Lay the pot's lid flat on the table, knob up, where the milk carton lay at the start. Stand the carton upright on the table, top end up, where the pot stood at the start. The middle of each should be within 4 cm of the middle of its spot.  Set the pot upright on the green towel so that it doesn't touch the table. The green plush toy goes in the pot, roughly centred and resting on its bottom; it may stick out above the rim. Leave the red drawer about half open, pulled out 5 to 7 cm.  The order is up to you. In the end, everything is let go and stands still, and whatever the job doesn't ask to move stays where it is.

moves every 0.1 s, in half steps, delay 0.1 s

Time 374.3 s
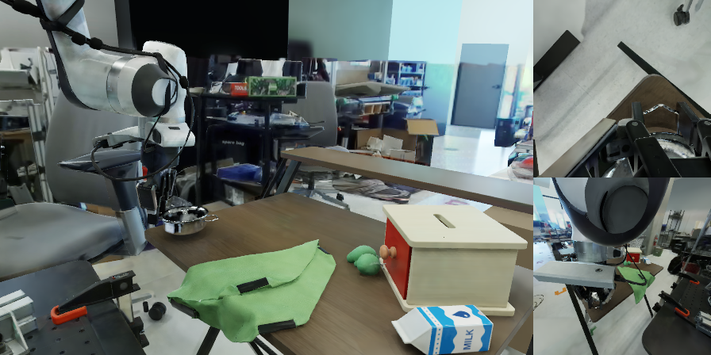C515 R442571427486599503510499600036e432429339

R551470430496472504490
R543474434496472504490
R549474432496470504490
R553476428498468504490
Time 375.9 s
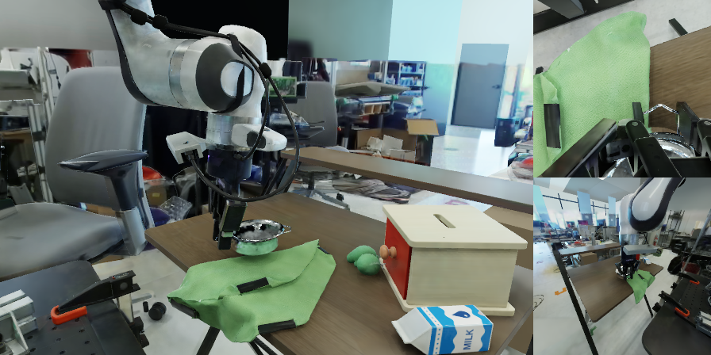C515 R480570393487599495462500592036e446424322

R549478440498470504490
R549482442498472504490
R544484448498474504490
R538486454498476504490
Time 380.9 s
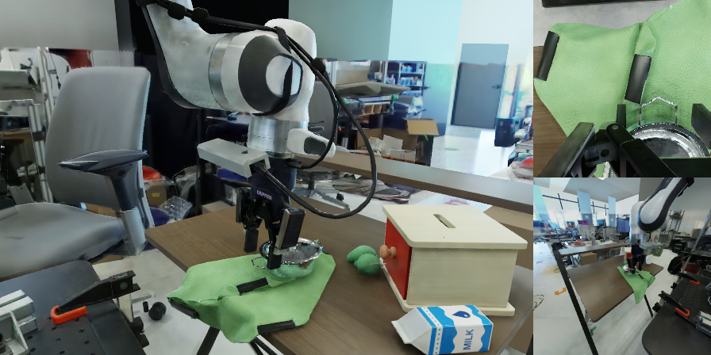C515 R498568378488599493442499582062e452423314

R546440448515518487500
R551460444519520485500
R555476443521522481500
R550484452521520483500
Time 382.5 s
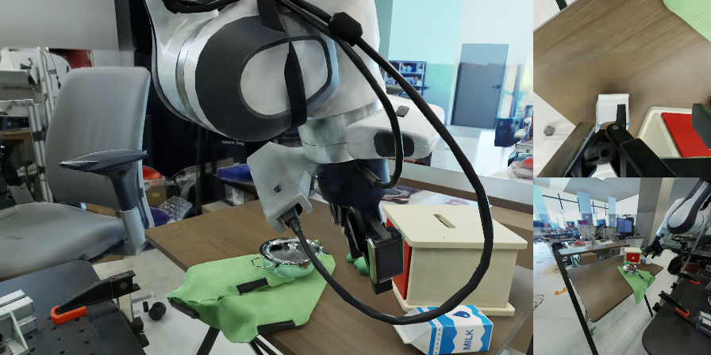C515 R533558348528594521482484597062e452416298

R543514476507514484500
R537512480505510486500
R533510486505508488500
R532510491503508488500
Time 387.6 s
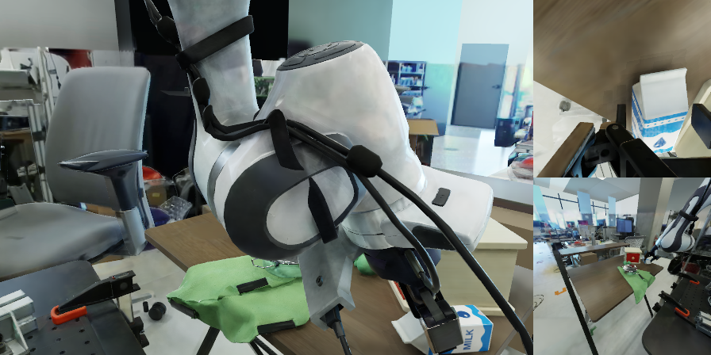C515 R550572342545587521493479598062e465432303

R510514508
R510512506
R508512506
R508512504
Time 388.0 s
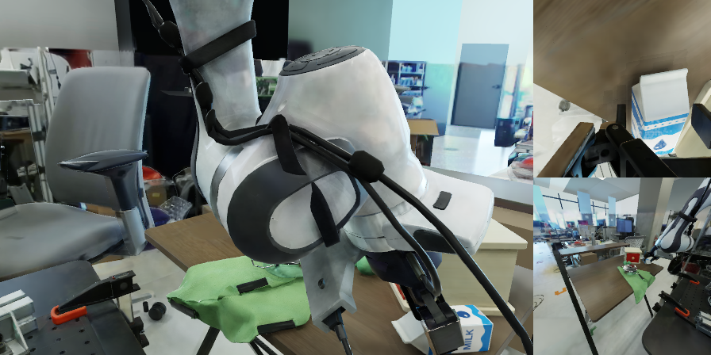C515 R550572343545587522493479598062e466433303

R506510502
R504506500
hold
hold
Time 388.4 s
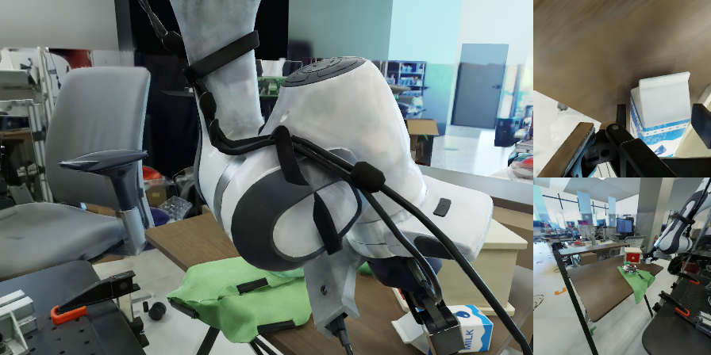C515 R551574343546586522493479598062e466435304

R500496498
R500496498
R498496498
R498498498
R498498500
R498498500
R498498500
R498498500
R498498500
R498498500
R498498500
R498498500
R498498500
R498498500
R498498498
R498498498500500502460
R496498498500500502460
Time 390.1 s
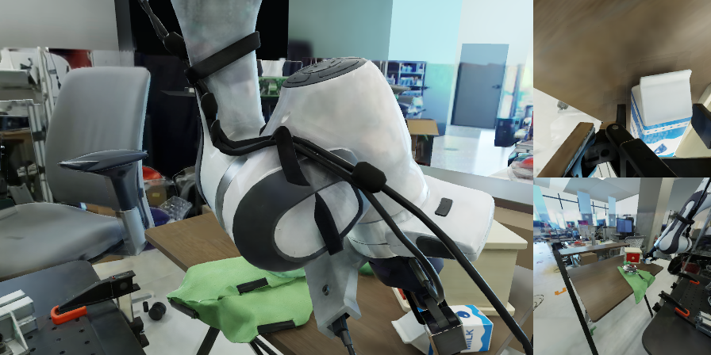C515 R552574343546586522493480598061e466435304

R496500498500500502460
R496500498500500502460
R494504498500500502460
R490510496500500504464
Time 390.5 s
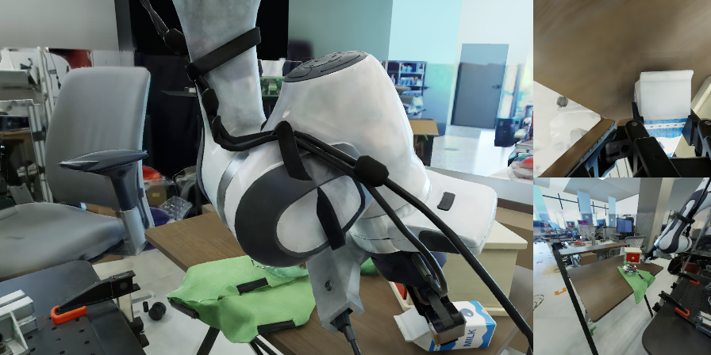C515 R552573344547586522492479598037e466434304

R492508498500500502464
R492508498500500502464
R492508498
R492508498
R492508498
R492508498
R494508498
R494508498
R494508498
R494508498
R494508498
R494508498
R494508498
R494508498
R490498496
R486490495
R470466493500502506490
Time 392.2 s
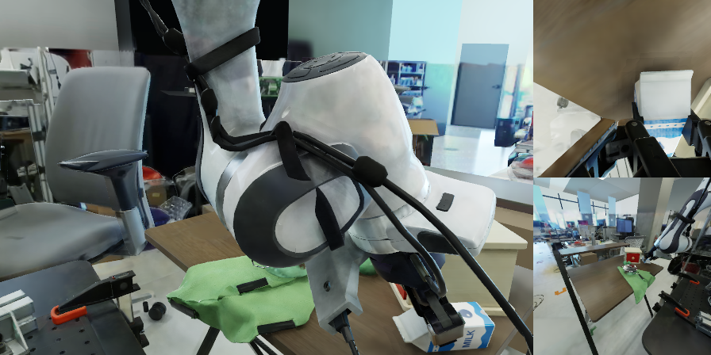C515 R552573343546586522492480598037e466433304

R458442494500504508490
R434410511501510518490
R419384526501516526490
R404374548500522534490
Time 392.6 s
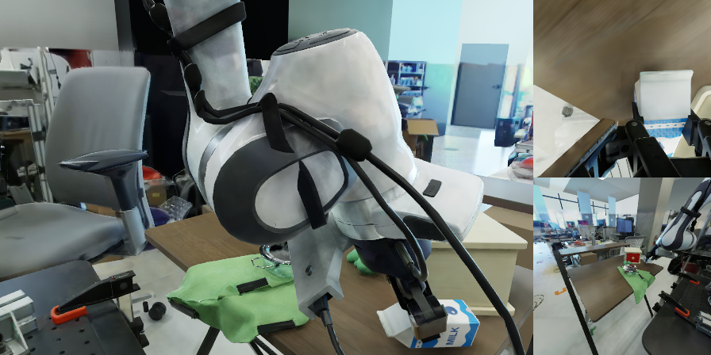C515 R545569342541589520495480598037e461427303

R393372563500524540490
R399392567502526538490
R413412560502524534490
R430434549501524528490
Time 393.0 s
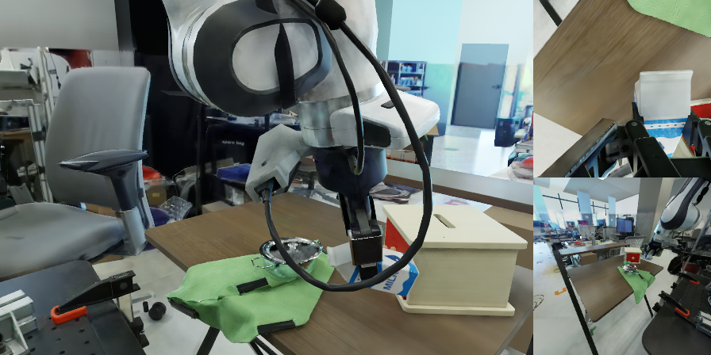C515 R529555352522596516508482598037e445413304

R442450547501522528490
R444460553503522528490
R453462558505522526490
R455464570505522526490
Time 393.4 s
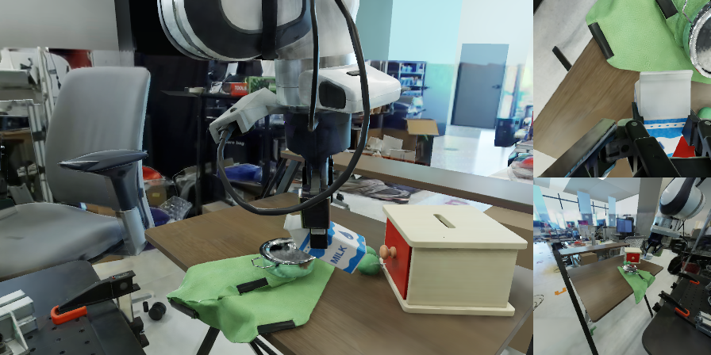C515 R516549358506599514520485597037e438408304

R456466578507522528490
R456468582507520528490
R458470584507520528490
R458474586507520528490
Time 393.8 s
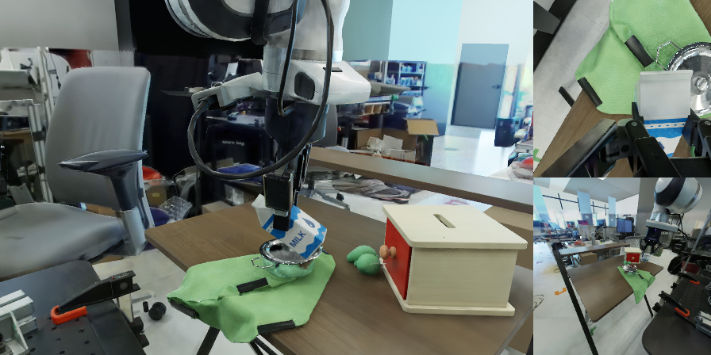C515 R504547367491598516530487594037e436407304

R460478586507520526490
R460484588509520526490
R460490590509520528490
R464496590509520528490
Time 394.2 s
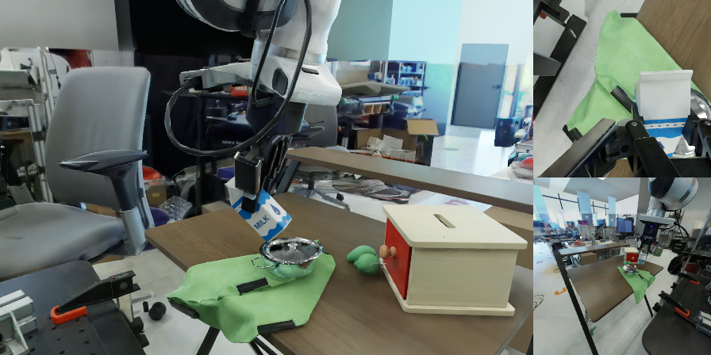C515 R493544376477595521538489592037e435408306

R464500592509520528490
R464502594509520528490
R466502592509520528490
R466504592509520530490
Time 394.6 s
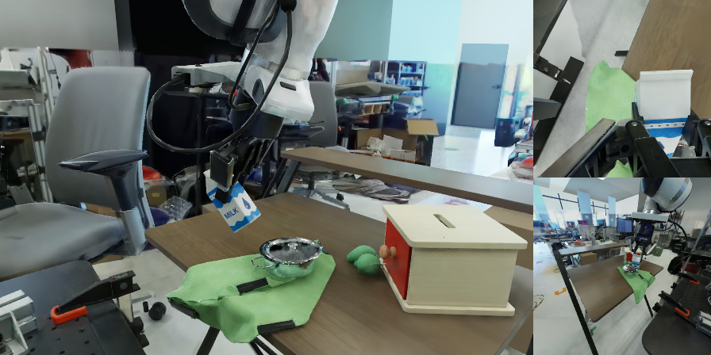C515 R483544387464589527546492588037e437409308

R466506592511520530490
R470508589511520528490
R470512589513520527490
R468514590513518529490
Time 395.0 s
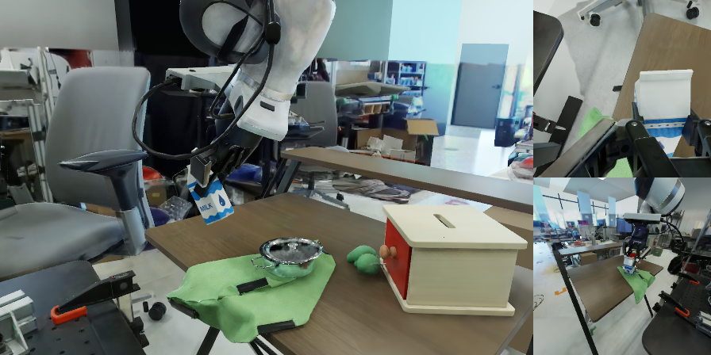C515 R472545397453581535553495584037e440413311

R472516585513518527490
R474522585515516527490
R474528585517516527490
R476530583519516525490
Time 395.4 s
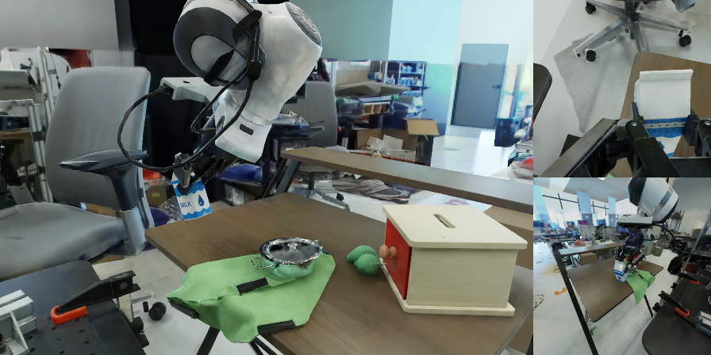C515 R462548407445571543560498580037e444417315

R478538583519516525490
R480542581519514523490
R485542577519514521490
R497536564515512517490
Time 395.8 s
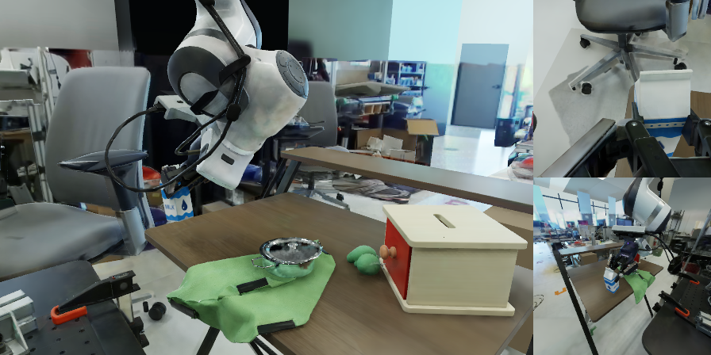C515 R454552416438560551564500577037e449423319

R507536556513510513490
R514534547510510510490
R518532543510510508490
R518530537508508506490
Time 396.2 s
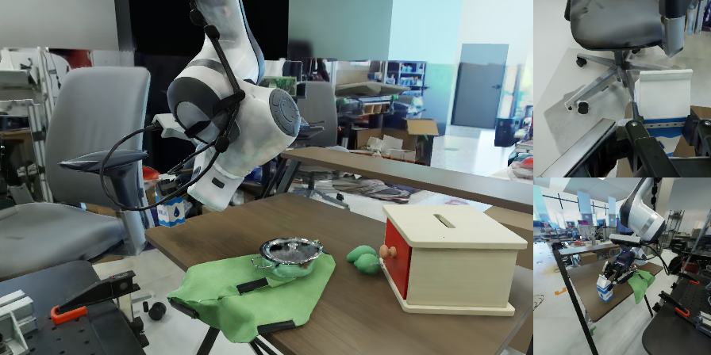C515 R449557422436552556566501575037e453430321

R520526533506508504490
R521524531506508504490
R525522527504506502490
R527524525504506502490
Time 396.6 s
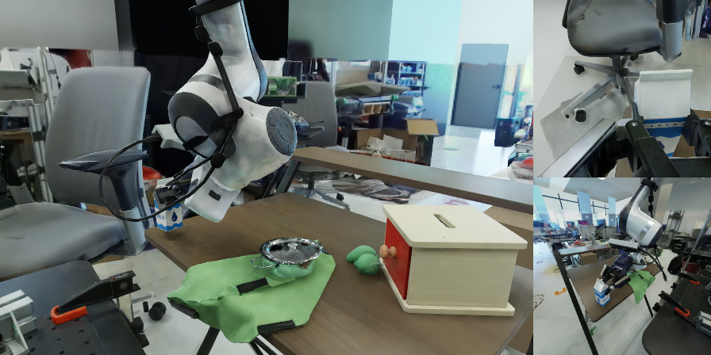C515 R448560424435549558567501574037e455434323

R529526521502506500490
R529524519502506500490
R529518519502506500490
R529514519502506498490
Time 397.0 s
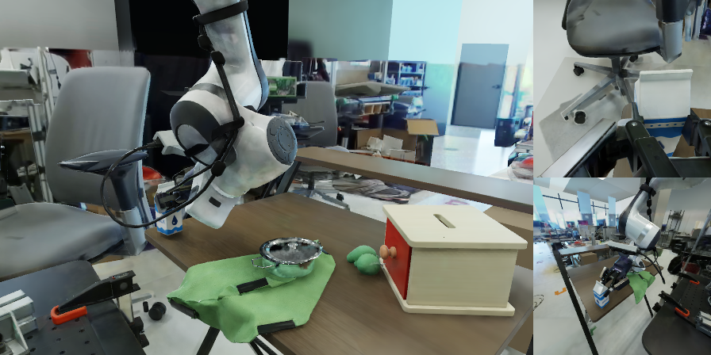C515 R448563425435548558567501574037e457436323

R529510517502506498490
R529508517502506498490
R529508517500506498490
R525508515
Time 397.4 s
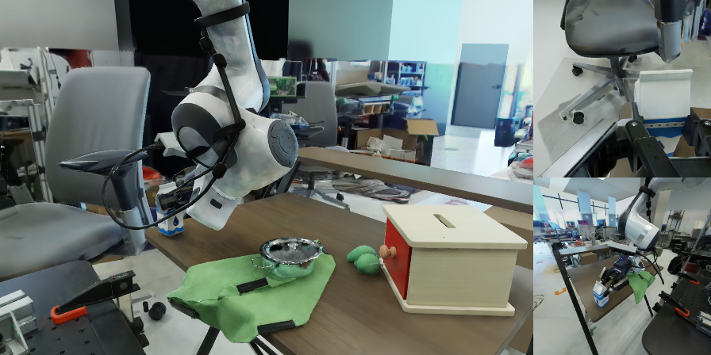C515 R449563425435548559567500574037e457437324

R516510509
R508508506
R502506502
hold
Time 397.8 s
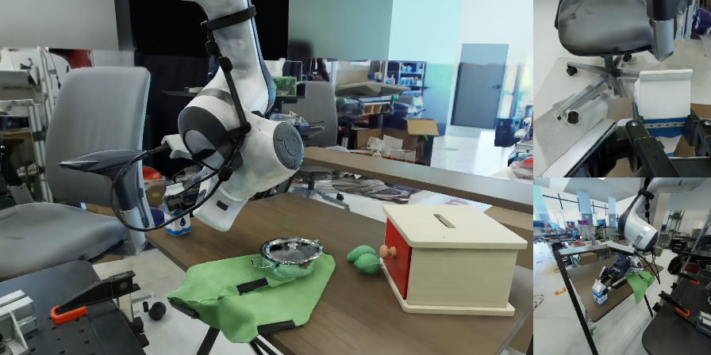C515 R451564427436548561569500573037e458438324

hold
hold
hold
hold
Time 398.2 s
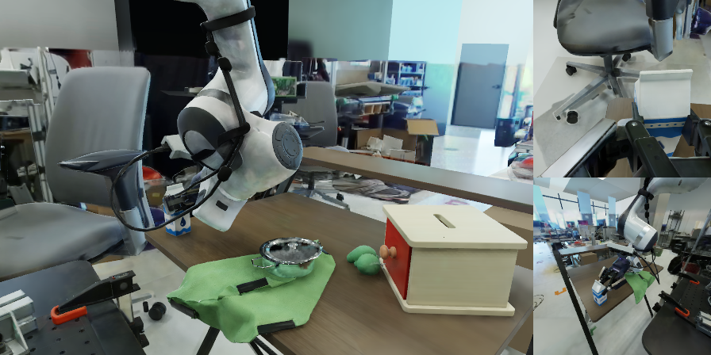C515 R451564427437548561569500572037e458439324

hold
R500498498500500500523
R500498498500500500523
R500498498500500500523
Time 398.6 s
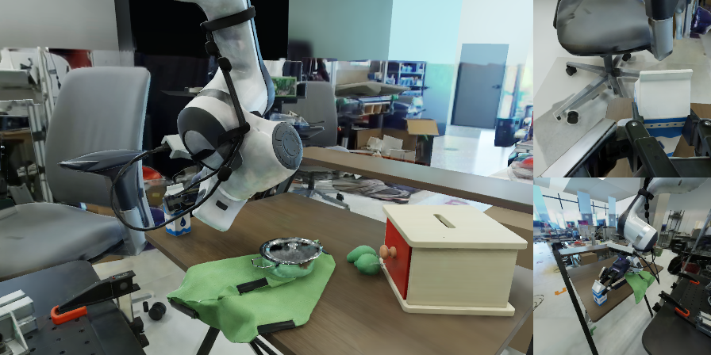C515 R451564427437548561569500572040e458439324

R500498498500500500516
R498498498500500500507
R500498498
R500498498
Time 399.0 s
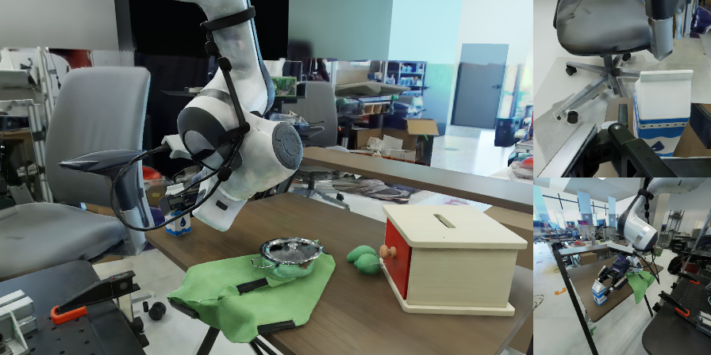C515 R451564427437548561569500572060e458438324

R500498498
R498498498
R498498498
R498498498
R498498498
R506494492
R511490485
R531480469496502496500
R548472454492502492500
R565468441485504485500
R573468433477506479500
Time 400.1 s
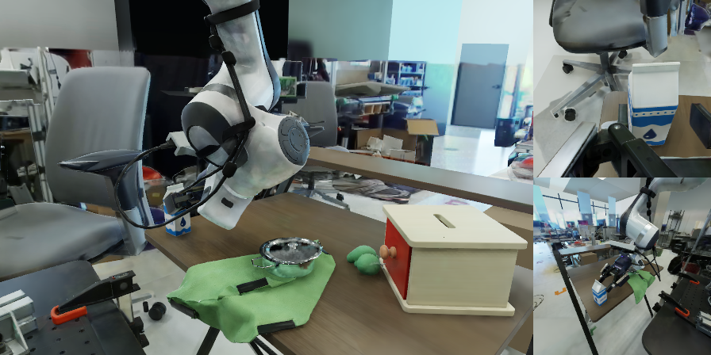C515 R456562425439550562571500570060e458436322

R563474437475506479500
R561478437471506475500
R561484435467508471500
R548490448471506475500
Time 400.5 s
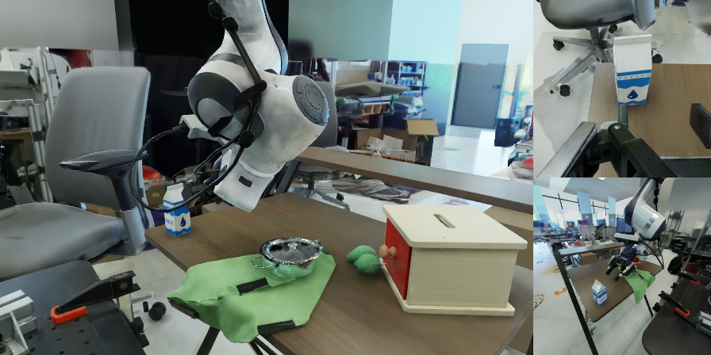C515 R468559417448562559575500566060e454428318

R550490448469506475500
R558490445465508474500
R544494456471506477500
R550492456469506477500
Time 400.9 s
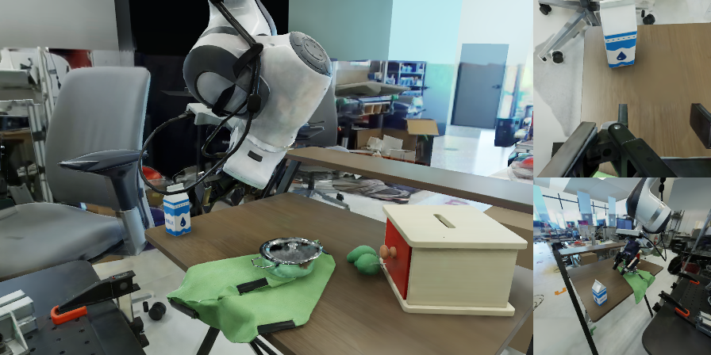C515 R478557409460576551579500562060e448422318

R556492451465508474500
R570494445459510472500
R574490445457512470500
R576488445457514470500
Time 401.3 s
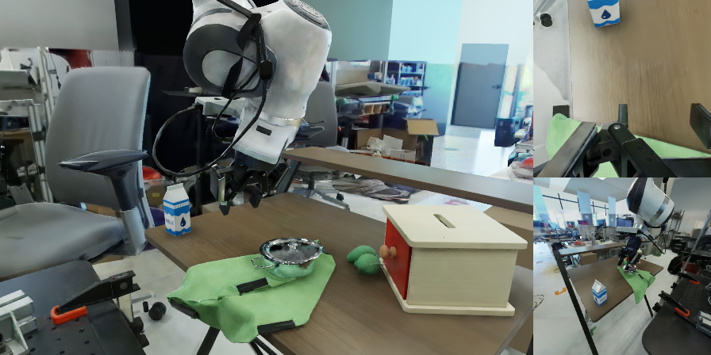C515 R488556402472588539582501557060e443419318

R574490445457514472500
R552494460469508479500
R548496466471506481500
R547498472473506483500
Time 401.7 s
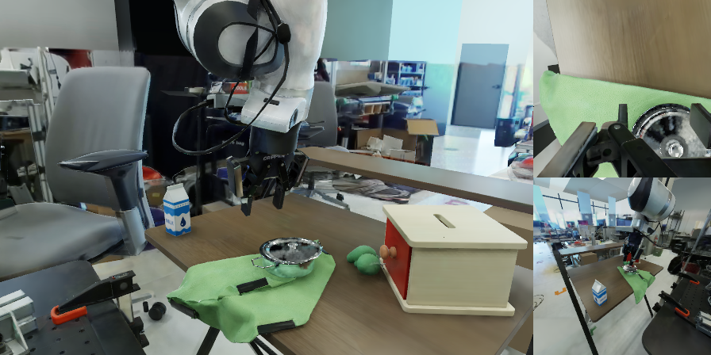C515 R498554395486596523586501551060e438417320

R549498474473506483500
R539496482477504487500
R535498486479502489500
R530500489482500493500
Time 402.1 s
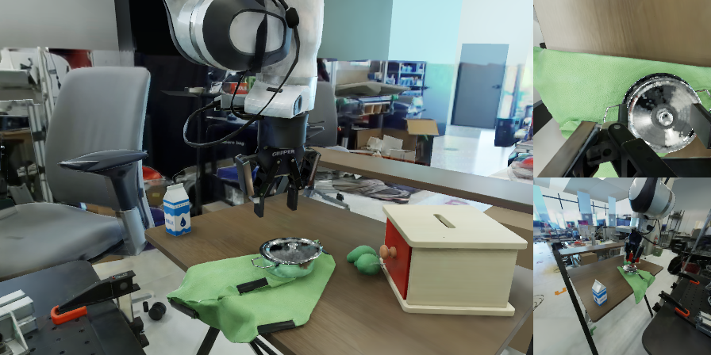C515 R504553390494599513589499546060e436416322

R528502489482500495500
R526504491482498495500
R526506493484498495500
R520508497486498497500
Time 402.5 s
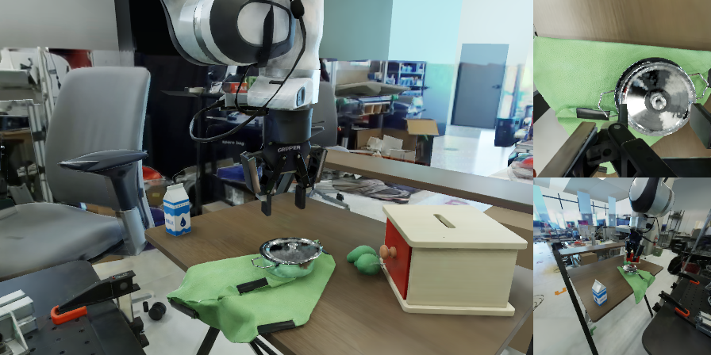C515 R507552388498600508590498544060e435416323

R520510495486498497500
R522510495484498497500
R520508495486496497500
R516508499488496499500
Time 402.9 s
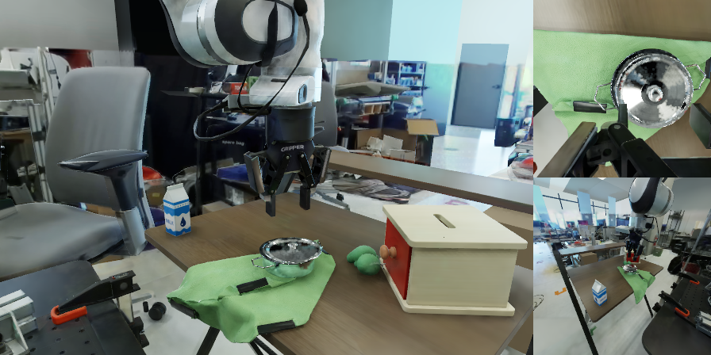C515 R508552387500600505590498543060e435417324

R512508501490494498500
R510508502490494500500
R510508502490494500500
R510508504490494500500
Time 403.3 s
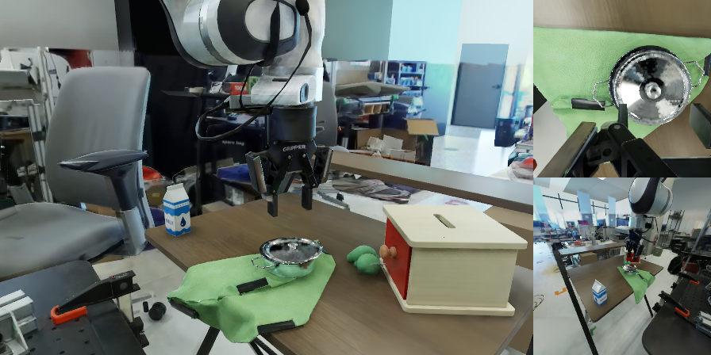C515 R509552386500600503590499543060e435417324

R508508506492496498500
R506508504
R502506502
hold
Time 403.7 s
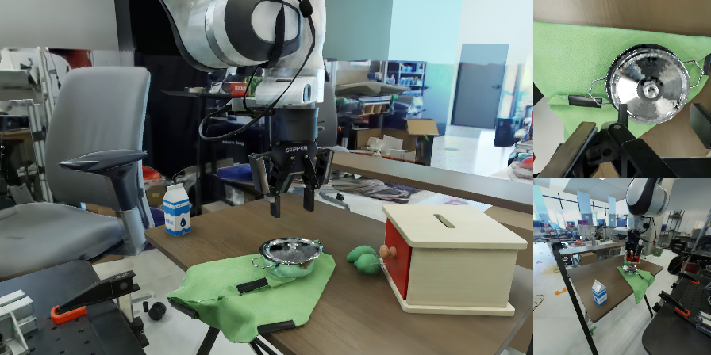C515 R510553387500600500590500545060e435419326

hold
R500496498
R498496498
R498496498
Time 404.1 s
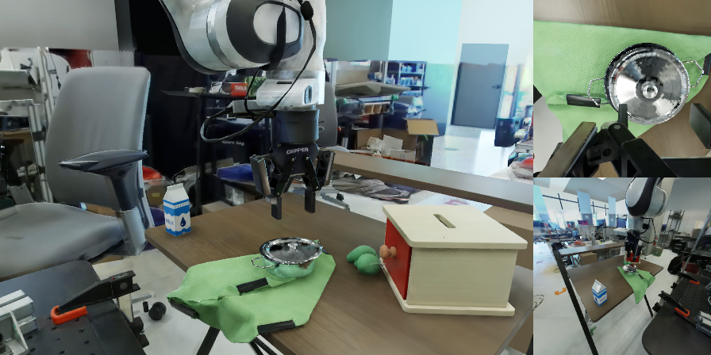C515 R511553387500600499589500545060e435419327

R496496498
R496496498
R496496498
R496496498
R496496498
R496496498
R496496498
R496498498
R496500498
R496500498
R498502498
hold
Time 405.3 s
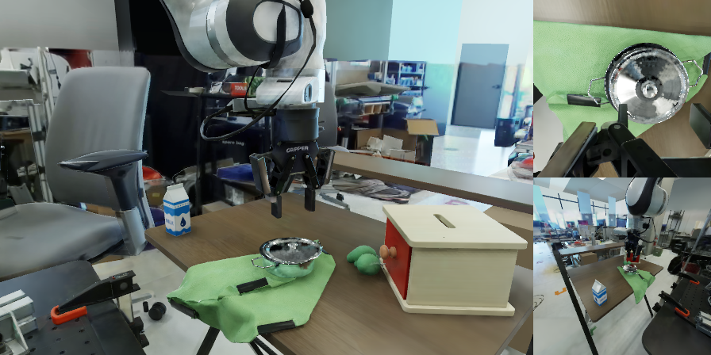C515 R510553387500600499590500545060e435419327

hold
hold
hold
R500506502502500500475
R500514502502500500475
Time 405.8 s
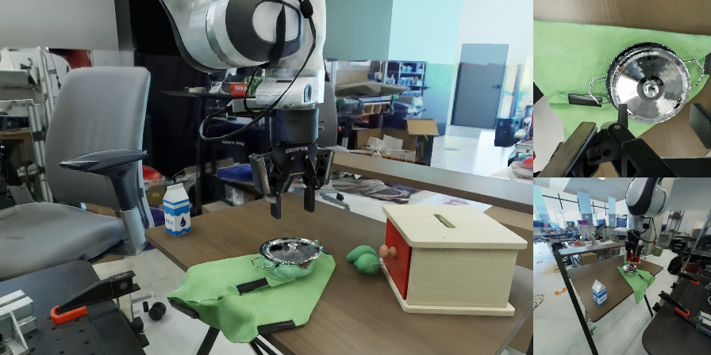C515 R510553387500600499590500545058e435419327

R502534504502500500478
R504548506502500500488
R510552508
R514556509
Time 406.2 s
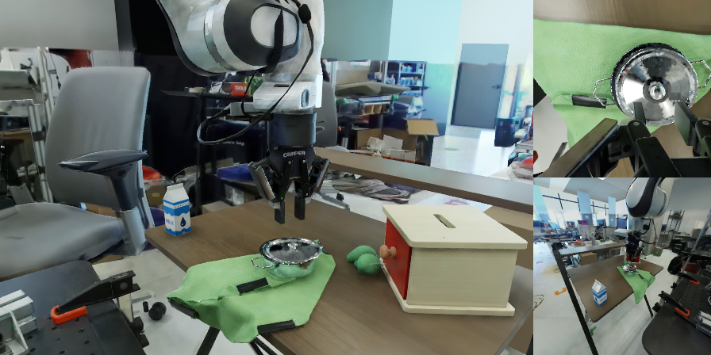C515 R509555386499600498589501545034e435419327

R515554511
R517548515
R517542515
R517538517
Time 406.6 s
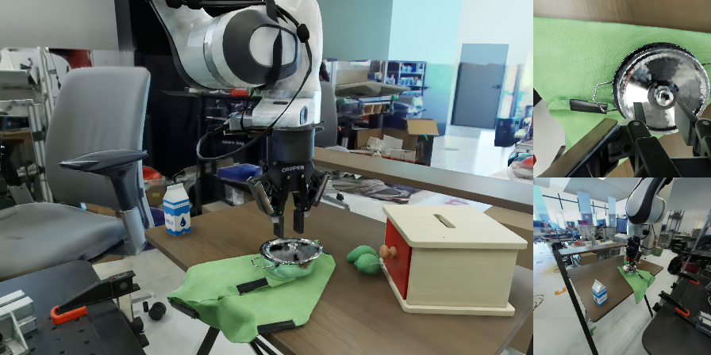C515 R508561385499600498589502545034e437422329

R519532517
R519532519
R519534519
R519532519
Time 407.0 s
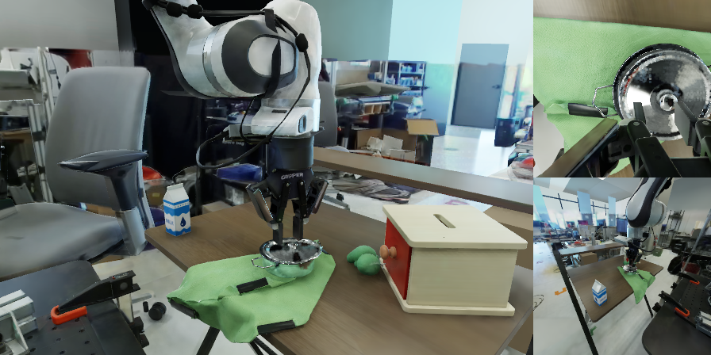C515 R508564385499600498590502544034e437423330

R519528519
R521524519
R521520519
R521518519
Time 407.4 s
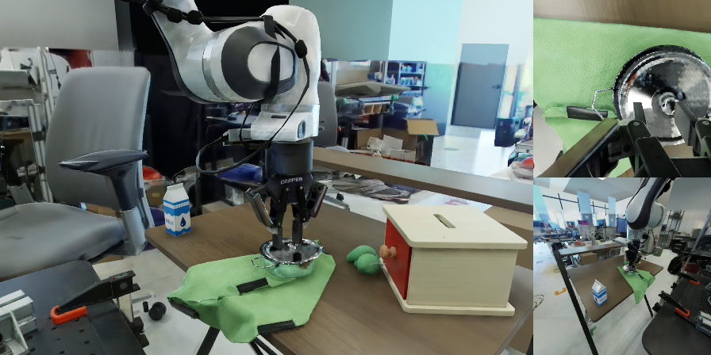C515 R508565385499600498590502544034e438424330

R519516515
R512512509
R506508506
hold
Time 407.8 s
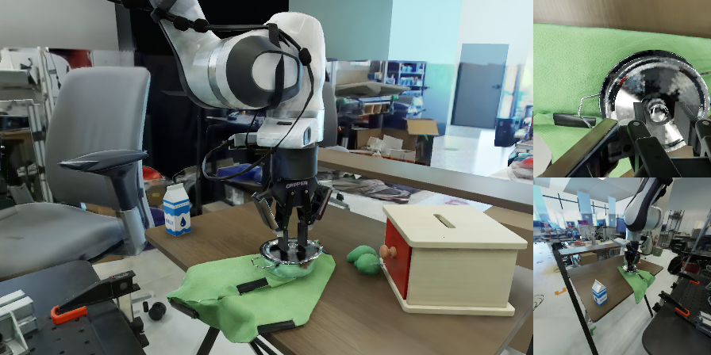C515 R511567387500600500590500544034e439426332

hold
R498496498
R498496496
R498496496
R498496496
R496496496
R496496496
R496496496
R496496496
R496496496
R496496496
R496496496
R496496496
R496498496
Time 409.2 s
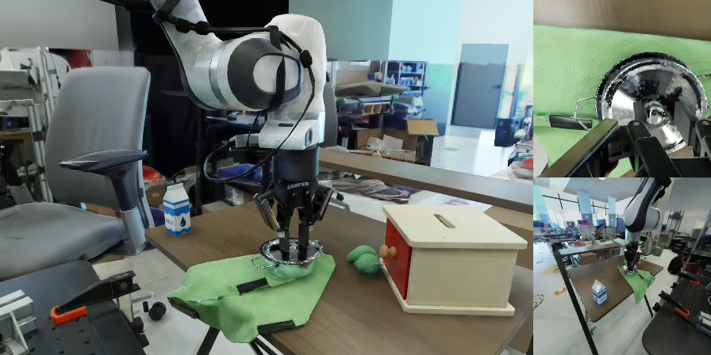C515 R511568388500600500589500545034e439427332

hold
hold
hold
hold
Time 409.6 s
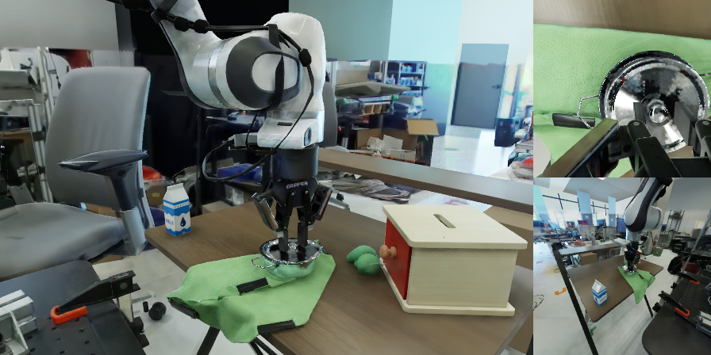C515 R510567387500600500590500545034e439426332

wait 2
R502500502500500500466
R502500502500500500466
R502500502500500500469
R502500502500500500479
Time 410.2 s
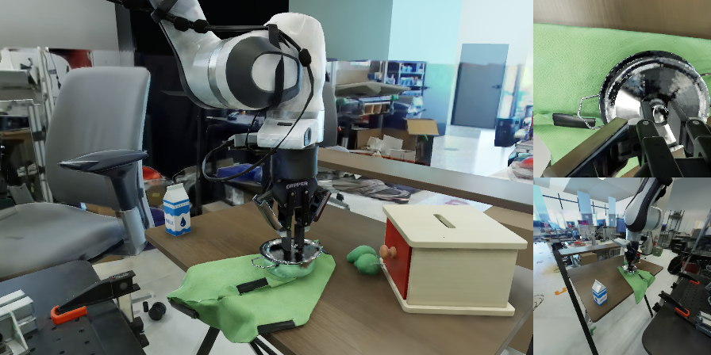C515 R510567387500600500590500545019e439426332

R502500502500500500484
R502500502500500500484
R502500502500500500484
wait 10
R500492498
R500482498
R505470476500504500490
R510456454498506500490
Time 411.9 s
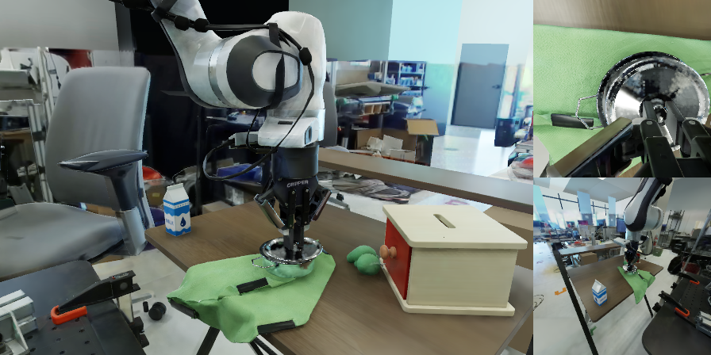C515 R511566388500600500590499544016e439426331

R515466423498510502490
R514478401498514502490
R511492389498514502490
R502496416500510502490
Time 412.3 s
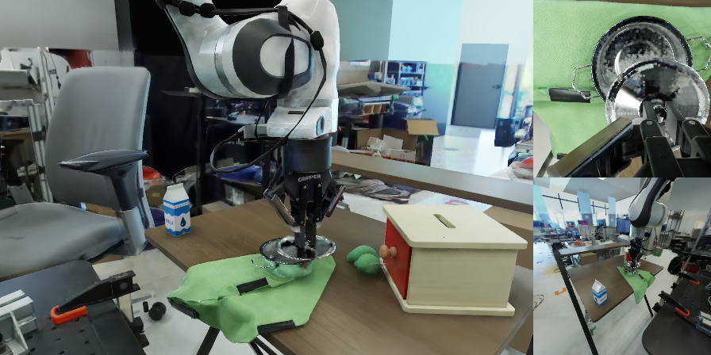C515 R515563379501600500592499540016e439423328

R507500424502510502490
R515500425502510500490
R524502417502512498490
R521500431502510498490
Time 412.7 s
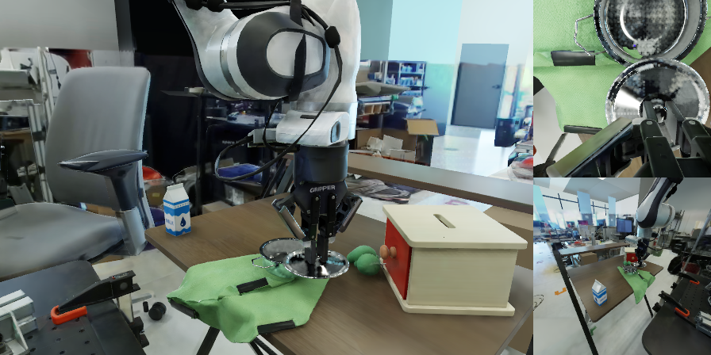C515 R518564368499600499594501534016e441421324

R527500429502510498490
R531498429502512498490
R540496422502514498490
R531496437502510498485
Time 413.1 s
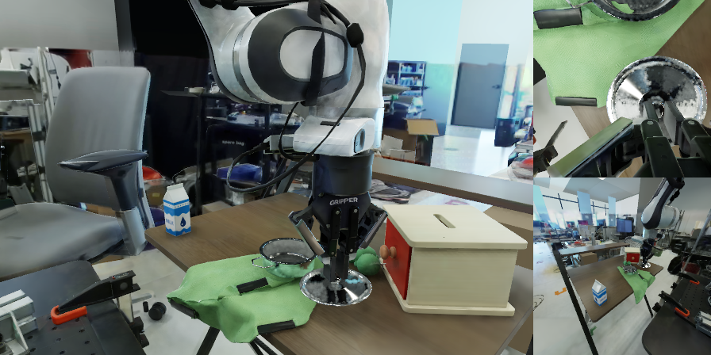C515 R524564357499600499596501529011e444421321

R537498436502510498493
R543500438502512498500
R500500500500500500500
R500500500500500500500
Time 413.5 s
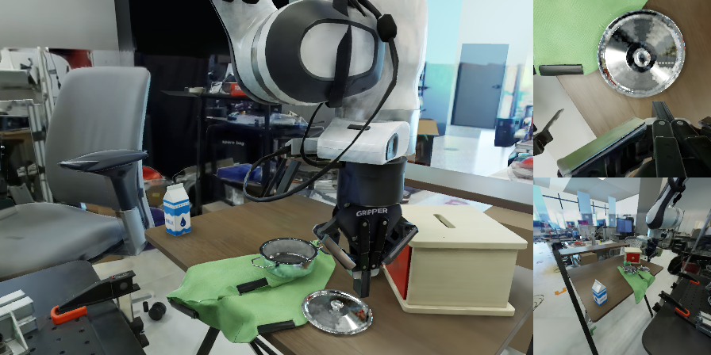C515 R530564348499600500597501523000e446421319

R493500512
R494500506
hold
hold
